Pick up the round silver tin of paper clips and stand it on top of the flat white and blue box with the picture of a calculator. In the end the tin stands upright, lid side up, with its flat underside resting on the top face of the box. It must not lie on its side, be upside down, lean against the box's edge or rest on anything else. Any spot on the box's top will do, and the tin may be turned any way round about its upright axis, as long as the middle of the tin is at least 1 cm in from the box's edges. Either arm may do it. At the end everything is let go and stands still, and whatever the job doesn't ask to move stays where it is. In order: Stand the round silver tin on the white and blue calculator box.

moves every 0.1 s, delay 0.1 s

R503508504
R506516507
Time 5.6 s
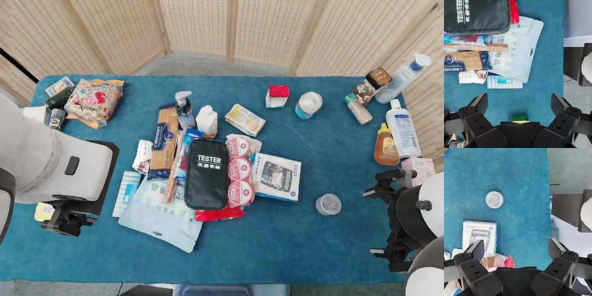C568 R569611261499600499490499401085e557526145 L446613274498600498488497401085e432526159

R512533515
R517549520
R524566526
R529577529
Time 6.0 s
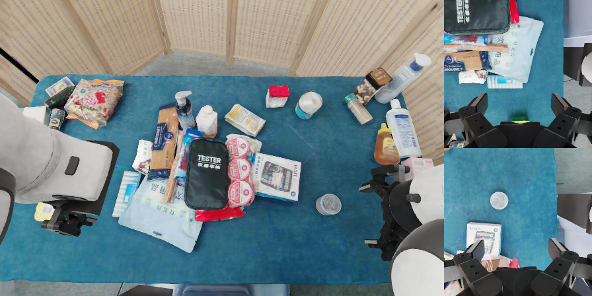C568 R572620267498600501489501401085e558523153 L446613274498600498488497401085e432526159

R530584529498499499500
R529588528
R524586523
R520582518498499498500
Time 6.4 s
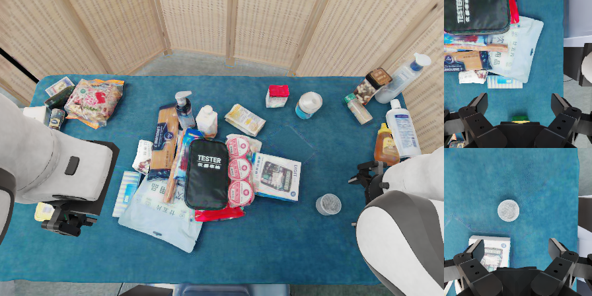C568 R579643275498600502488501401085e561519174 L446613274498600498488497401085e432526159

R515571513
R511560509
R508545506
R506532506
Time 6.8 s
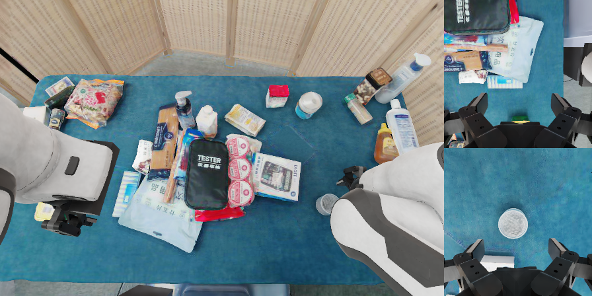C568 R581660277500600501488500401085e563519192 L446613274498600498488497401085e432526159

R505519505
R504511505
R504506504
R503504503
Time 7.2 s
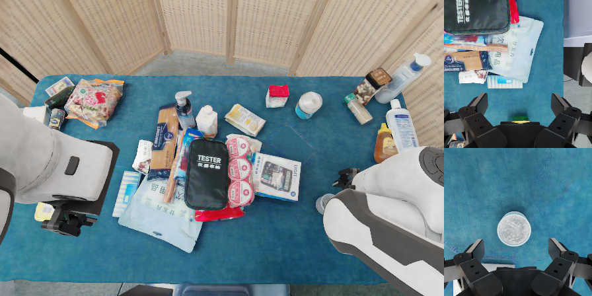C568 R582666278500600500489500401085e564520199 L446613274498600498488497401085e432526159

R503504502
R503504501
R503504501
R503504501
R503504501
R503504501
R503504501
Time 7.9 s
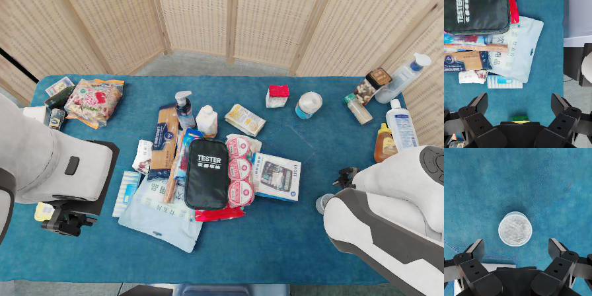C568 R582665278500600500489500401085e564520199 L446613274498600498488497401085e432526159

R502504501
R501503501
hold
hold
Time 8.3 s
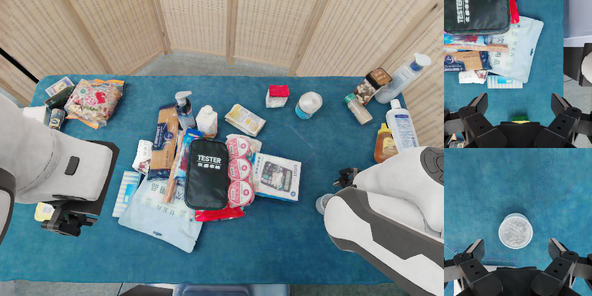C568 R583667278500600500489500401085e565521201 L446613274498600498488497401085e432526159

hold
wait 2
R500508500
R500517500
R500526500
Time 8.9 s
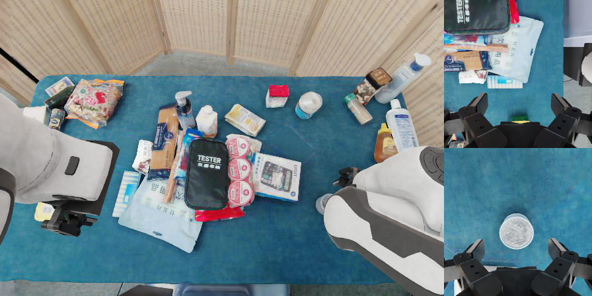C568 R583667279500600500489500401085e565521202 L446613274498600498488497401085e432526159

R500531499
R499532499
R498529500
R498524502
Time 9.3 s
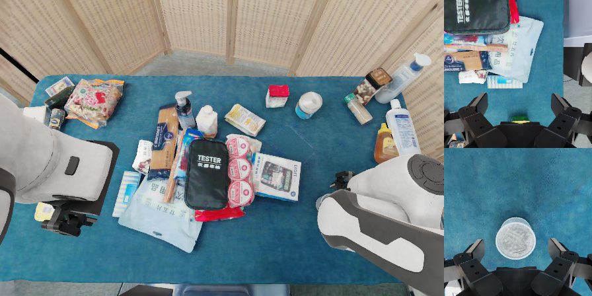C568 R584676278500600500489500401085e566524210 L446613274498600498488497401085e432526159

R497519503
R497514503
R497512503
R497508503
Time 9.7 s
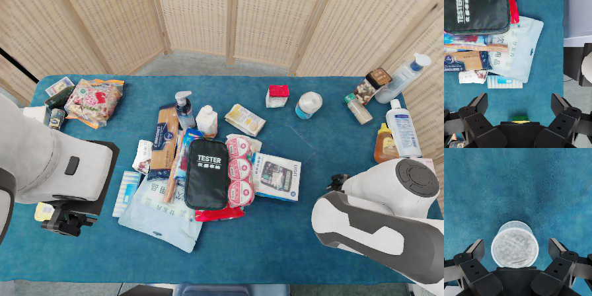C568 R584681278500600500489500401085e566526215 L446613274498600498488497401085e432526159

R497508502
R498508502
R498507502
R498506502
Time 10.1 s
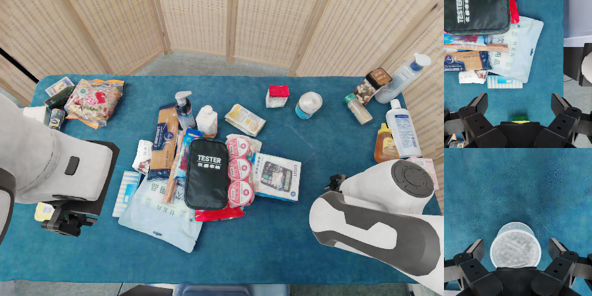C568 R584683278500600500489500401085e567528217 L446613274498600498488497401085e432526159

R497504502500500500494
R497503502500500500494
R497502501500500501491
R497501501500500501495
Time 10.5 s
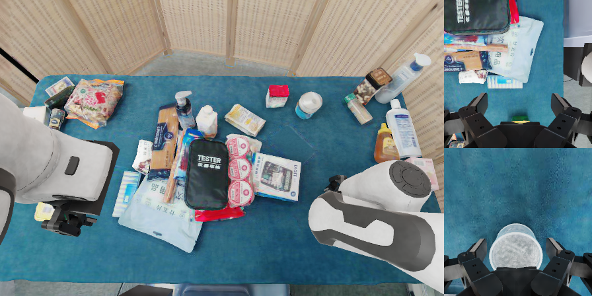C568 R584684278500600500489500401078e567528219 L446613274498600498488497401085e432526159

R497501501500500501460
R497501501500500500460
R497500501500500500460
R497500501500500500460
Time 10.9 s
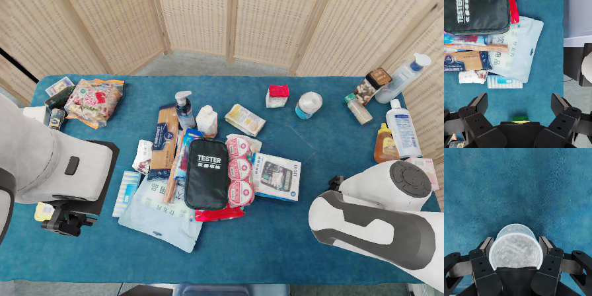C568 R584684278500600500489500401058e567528219 L446613274498600498488497401085e432526159

R497500501500500500460
R496500501500500500460
R496500501500500500460
R496500501
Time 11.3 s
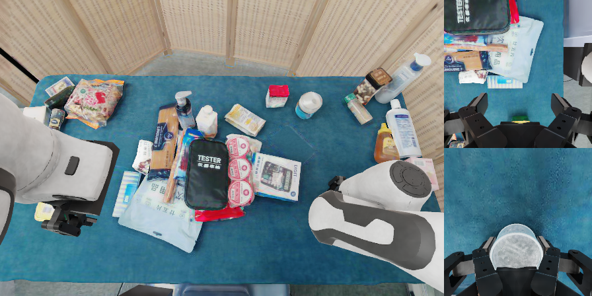C568 R584684278500600500489500401055e567528219 L446613274498600498488497401085e432526159

R497500501
R497500501
R497500501
R497500501
R497500501
R498500501
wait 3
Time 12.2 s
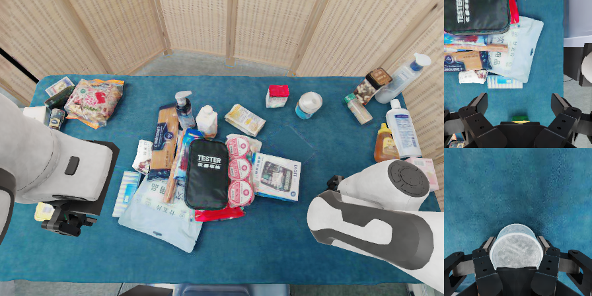C568 R583684279500600500489500401055e567528219 L446613274498600498488497401085e432526159

R500494500
R500487499
R500473499
R500459498
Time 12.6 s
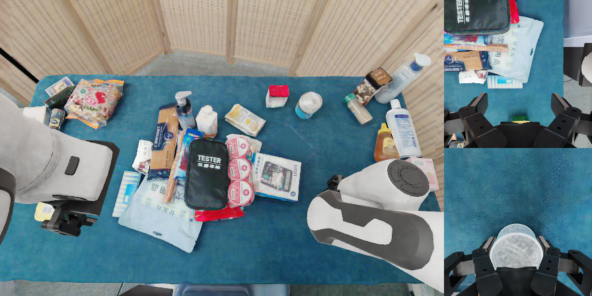C568 R583684279500600500489500401055e567528218 L446613274498600498488497401085e432526159

R490444502
R480434506
R461445514
R447460520
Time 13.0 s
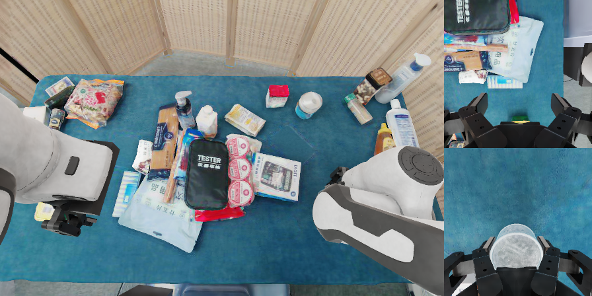C568 R580672283500600501488501401055e565524210 L446613274498600498488497401085e432526159

R437478524
R435491527
R441499527
R448504527497500500490
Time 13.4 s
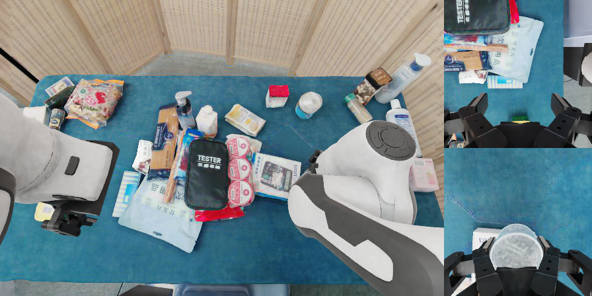C568 R559664293499600503489503401055e560523207 L446613274498600498488497401085e432526159

R463514521497500500490
R475522516497500499490
R488524509497500499490
R496522505
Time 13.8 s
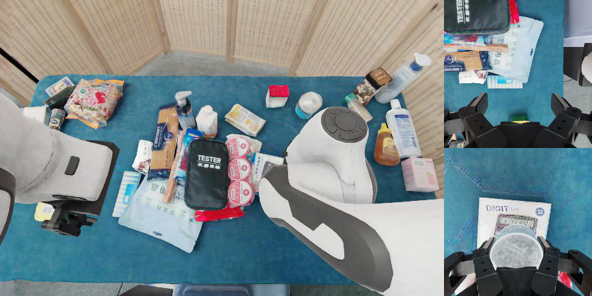C568 R548668298499600501489501401055e557525214 L446613274498600498488497401085e432526159

R499514504
R500506503
R501500503
R501497503
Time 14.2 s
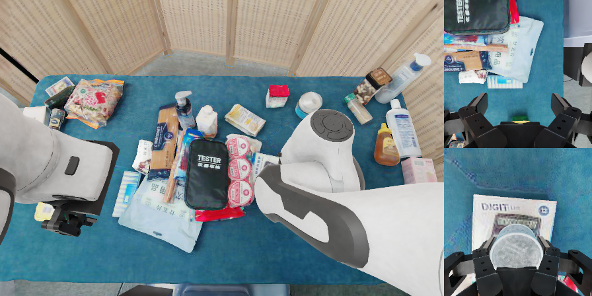C568 R548673298499600499489499401055e557528218 L446613274498600498488497401085e432526159

R501496502
R501497501
R501497501
R501497500
R501497500
R501497500
R501497500
R501497500
R501497500
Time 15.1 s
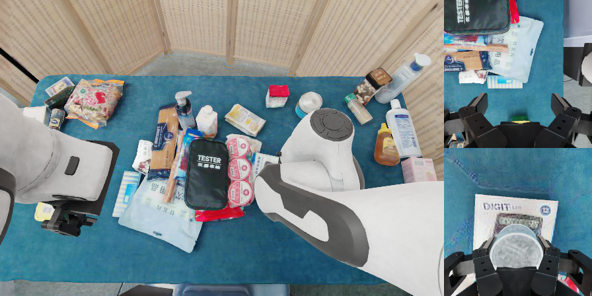C568 R548673299499600500489500401055e557528218 L446613274498600498488497401085e432526159

R501497500
R501497500
R501498500
R501498499
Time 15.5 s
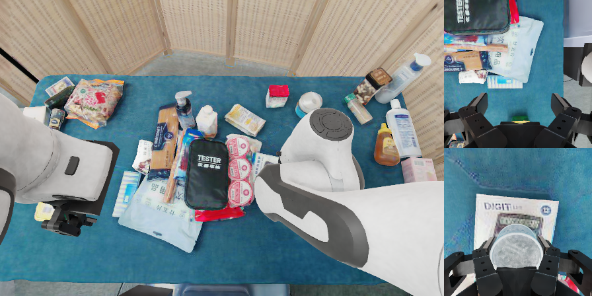C568 R548672299500600500489500401055e557528218 L446613274498600498488497401085e432526159

R501498499
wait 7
R500500498
R500500498
R500503498
R500506498
R500508498
R500510499
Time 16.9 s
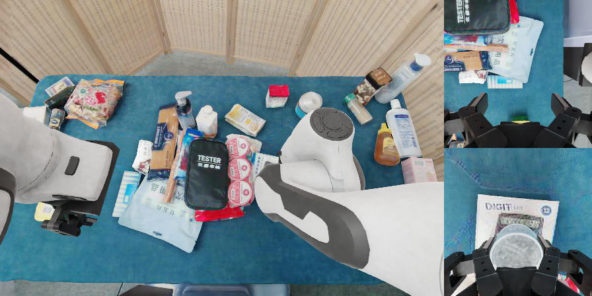C568 R548672299500600500489500401055e557528218 L446613274498600498488497401085e432526159

R500513500
R500513501
R500515502
R500515502
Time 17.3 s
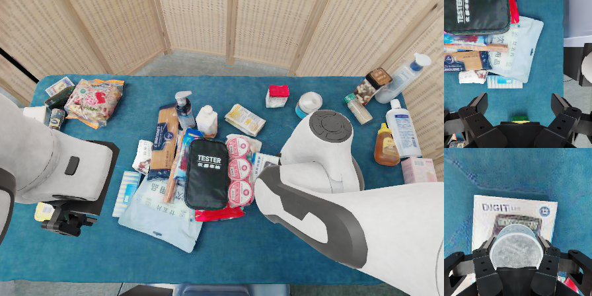C568 R548674298500600500489500401055e557528219 L446613274498600498488497401085e432526159

R500516502
R500515503
R500515503
R499514503
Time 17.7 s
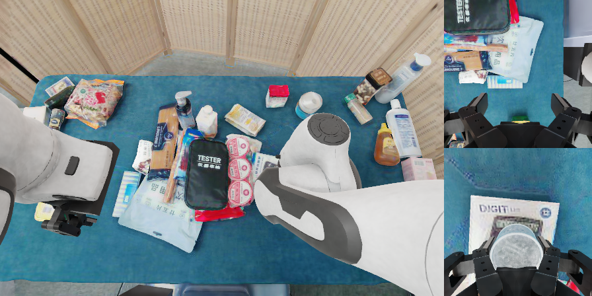C568 R548676298500600500489500401055e556529220 L446613274498600498488497401085e432526159

R499514503
R500500500
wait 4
R500500500500500500530
R500500499500500500530
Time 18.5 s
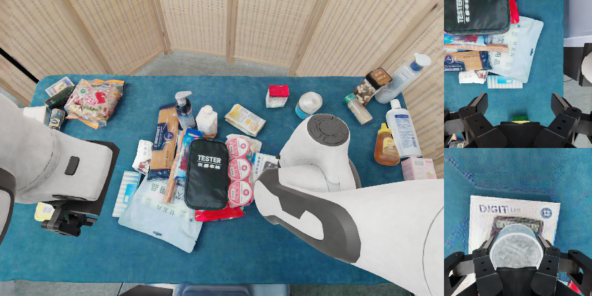C568 R548676298500600500489500401055e556529220 L446613274498600498488497401085e432526159

R500500500500500500530
R500499499500500500523
R500493499500500500513
R500487499
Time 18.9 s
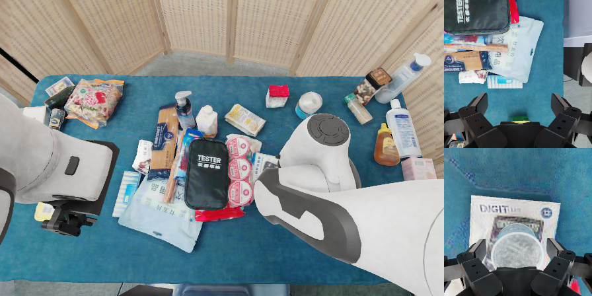C568 R548675298500600500489500401085e556528219 L446613274498600498488497401085e432526159

R500472498
R500458497
R500443495
R500433494
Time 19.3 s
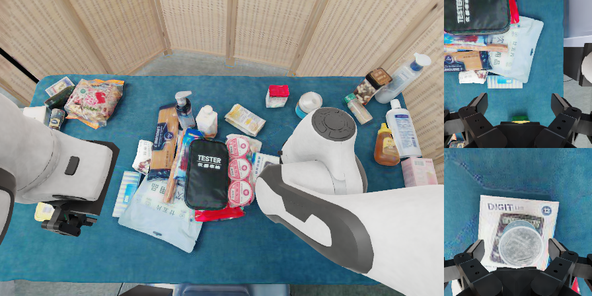C568 R548669300500600502489502401085e557526215 L446613274498600498488497401085e432526159

R499438494
R499448494
R498469494
R497486495497500501500
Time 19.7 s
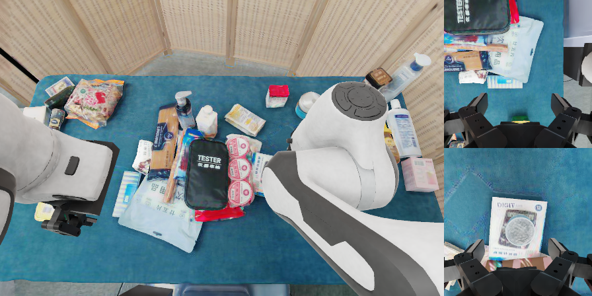C568 R549649299501600503489503401085e558521202 L446613274498600498488497401085e432526159

R497498496496500501500
R497503496496500501500
R497504497497500501500
R497504498497500501500
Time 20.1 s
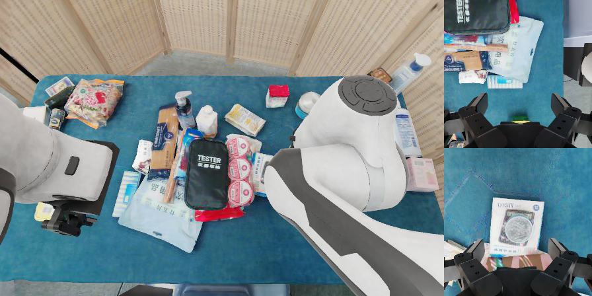C568 R549648299501600503489503401085e558520199 L446613274498600498488497401085e432526159

R497504498497500501500
R497504498497500501500
R497504498497500501500
R497504498497500501500
R496503499
R496502500
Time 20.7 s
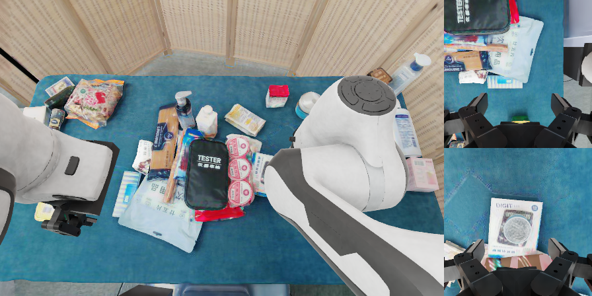C568 R549648298501600501489501401085e558520199 L446613274498600498488497401085e432526159

R497501502
R497500503
R497500503
R497500503
R497500503
R498500503
